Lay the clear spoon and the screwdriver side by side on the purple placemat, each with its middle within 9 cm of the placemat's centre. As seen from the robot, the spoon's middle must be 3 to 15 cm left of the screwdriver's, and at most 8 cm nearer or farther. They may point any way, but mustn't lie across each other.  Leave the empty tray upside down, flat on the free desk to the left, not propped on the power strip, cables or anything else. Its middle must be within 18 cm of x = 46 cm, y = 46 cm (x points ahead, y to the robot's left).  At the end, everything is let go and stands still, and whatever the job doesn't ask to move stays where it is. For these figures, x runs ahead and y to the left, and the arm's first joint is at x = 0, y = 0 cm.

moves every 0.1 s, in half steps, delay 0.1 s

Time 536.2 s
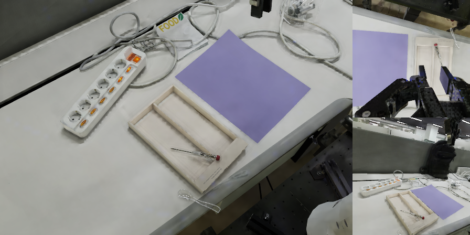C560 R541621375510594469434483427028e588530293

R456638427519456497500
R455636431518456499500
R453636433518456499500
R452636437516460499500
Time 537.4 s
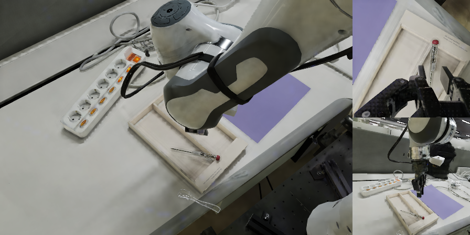C560 R518688345523597492472498404028e566536304

R463596479
R464572486
R469552493
R476530500
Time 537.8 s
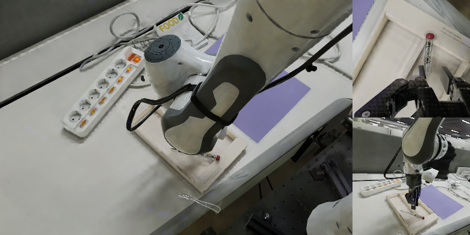C560 R515701341524597491472498404028e557541310

R481514505
R485504507
R486500508
R491500505
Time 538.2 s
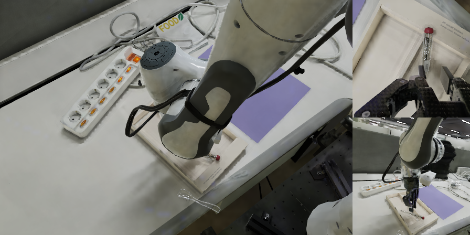C560 R513702341523597492471499404028e554542311

R496502501
hold
hold
hold
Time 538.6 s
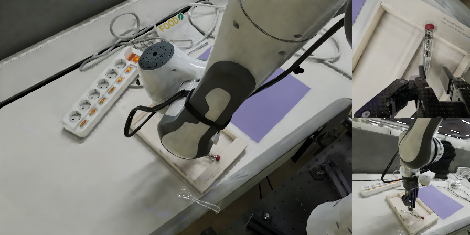C560 R512702342523597493471500404028e554542311

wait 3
R504510501
R506522499
R510532500500498500500
R512538500
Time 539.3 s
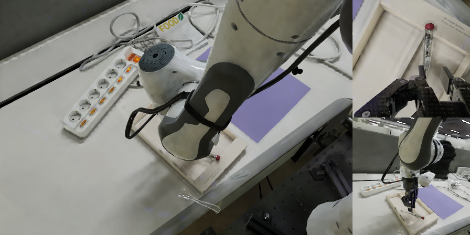C560 R512704341523597493472500404028e553544312

R514540500
R516538503
R515534505
R513530504
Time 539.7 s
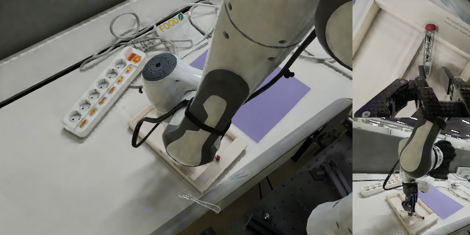C560 R514710340523597493472499404028e550546315

R509518506
R507510505
R505502507
R505500509
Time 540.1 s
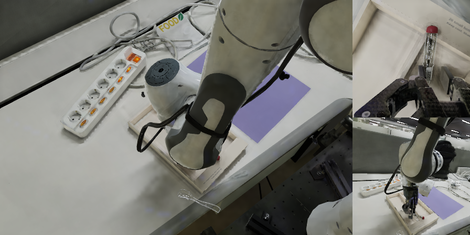C560 R514713340523597493472499404028e548548316

R505498509
R505498509
R503500507
hold
hold
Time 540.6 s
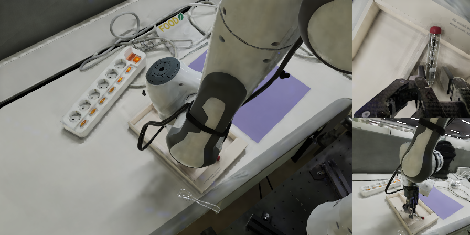C560 R515713341523597493472500404028e548548316

hold
hold
hold
hold
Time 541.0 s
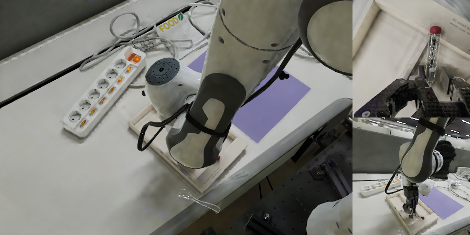C560 R515713341523597493472500404028e548548316

R502500500500500500472
R500500500500500500472
R500500500500500500476
R500500500500500500486
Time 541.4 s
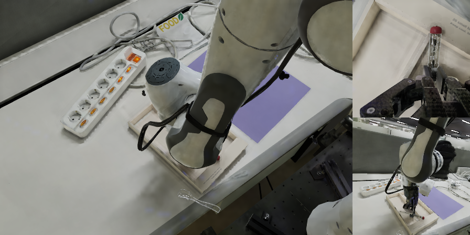C560 R515713341523597493472500404013e548548316

R500500500500500500487
R500500500500500500487
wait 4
R500484500
R500468500
R505426507
R512388512500502500490
